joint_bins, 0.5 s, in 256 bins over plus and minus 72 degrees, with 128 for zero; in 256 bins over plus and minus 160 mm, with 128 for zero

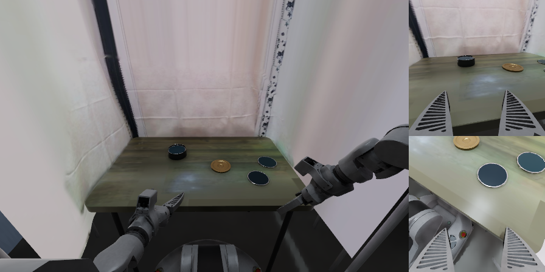R joints -88 -73 3 -122 61 -72 16, 204 -316 45, 35 24 -91, 57 -82 0, 119. L joints 123 4 4 -133 0 22 -3, 245 168 61, 94 -14 -32, -15 -99 0, 119. Base. Camera -240 26 582, 88 -1 -47, -1 -100 0

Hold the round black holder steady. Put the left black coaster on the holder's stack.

128 128 128 128 128 128 128 253 128 128 128 128 128 128 128 252 146 135 127
